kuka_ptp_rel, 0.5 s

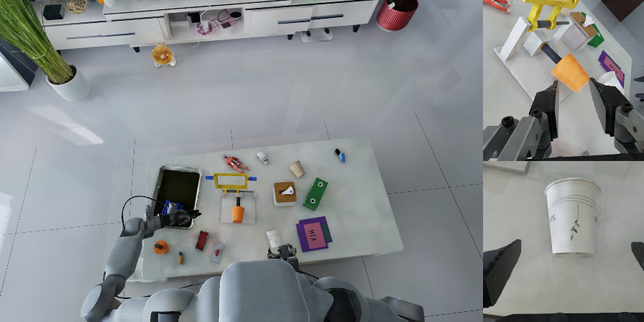R joints -86 36 -24 122 48 -4 50, 226 -157 88, 61 9 -79, 15 -99 0, 96. L joints 56 -34 1 -71 -59 17 65, 400 230 172, 24 -90 -37, -61 -44 66, 27. Camera 69 29 1474, 42 -2 -91, -7 -100 -1

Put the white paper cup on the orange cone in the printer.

R: PTP_REL {A1 4.33, A2 4.51, A3 0.22, A4 -7.34, A5 0.94, A6 -1.12, A7 -3.89}
R: GRIP(95.7)
L: GRIP(26.9)
